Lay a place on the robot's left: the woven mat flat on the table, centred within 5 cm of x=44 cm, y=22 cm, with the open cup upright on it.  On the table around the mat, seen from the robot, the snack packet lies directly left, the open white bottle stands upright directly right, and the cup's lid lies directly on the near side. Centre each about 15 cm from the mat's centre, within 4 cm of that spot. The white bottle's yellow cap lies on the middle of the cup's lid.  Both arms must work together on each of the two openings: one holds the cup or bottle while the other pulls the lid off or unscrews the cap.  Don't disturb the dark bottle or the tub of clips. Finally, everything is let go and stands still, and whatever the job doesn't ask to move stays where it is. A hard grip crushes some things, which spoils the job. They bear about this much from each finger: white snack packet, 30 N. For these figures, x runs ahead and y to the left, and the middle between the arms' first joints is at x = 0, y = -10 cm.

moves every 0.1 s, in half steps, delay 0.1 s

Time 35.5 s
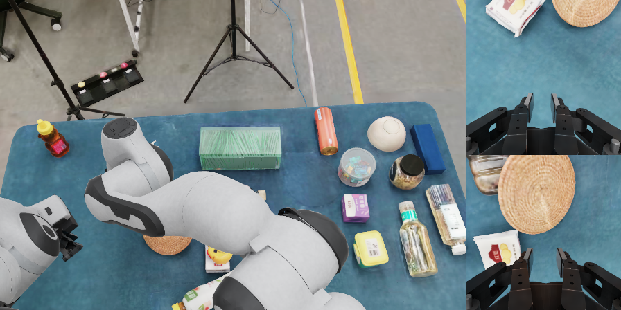C560 R428761358489598485496484401028e514651291 L390765338517598514563500422017e419625254

R606490496512486493500 L502500506500498500491
R636486496517480489500 L506500508500496500500
R657482493519478487500 L528498532496482500500
R663480488519476487500 L549494553492470502500
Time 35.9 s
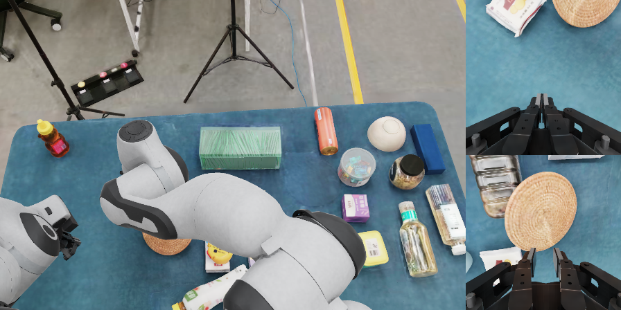C560 R440761358492599489499488401024e519646287 L390765338517598514564500423001e419625254

R655480487519476487500 L579490583488454503499
R645482487517476487500 L598490606488444503499
R611486489515480489500 L607494621486438503499
R583488493512482493500 L607502625484436503499
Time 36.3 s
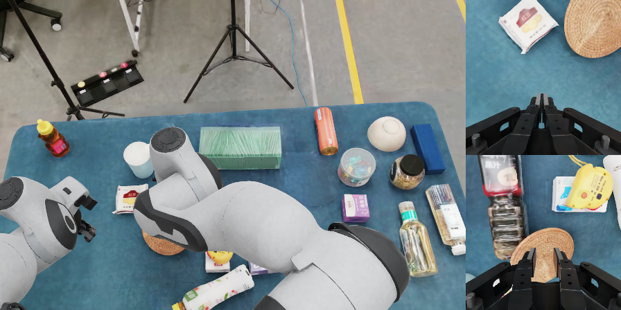C560 R462759357497600495507496400024e527637279 L402761347513598512581497441001e421626256

R546492497508486494500 L605510626482434503499
R524494501506488496500 L603516628480434501499
R512496507504490496500 L601518628480434501499
R507496510504492496500 L599520628480436501499
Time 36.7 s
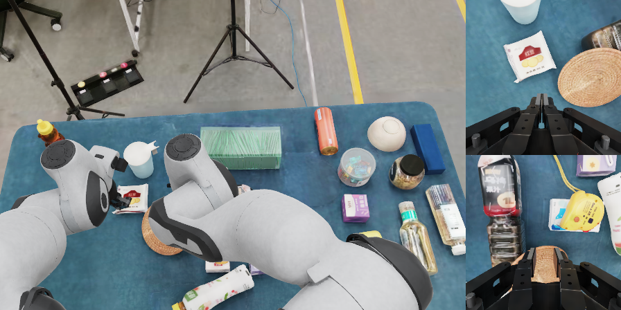C560 R469758355499600498510498400024e531633275 L419758363507599508596495474001e425627263

R505498512504492496500 L583522613482446501499
R505496512504492496500 L568522598486456501499
R505498510504494496500 L542526569490472501499
R504498508 L521526545492484500499
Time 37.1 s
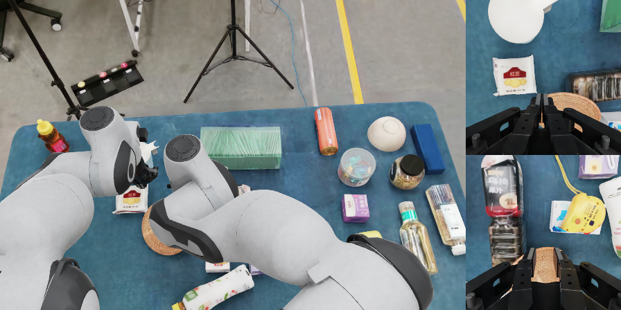C560 R470758355500600499512499401024e531633275 L432757377505600503600495502001e428632274

R502498506 L508524527494494500499
R498498504 L503522518
R498498502 L503520516
R496498502 L503520514
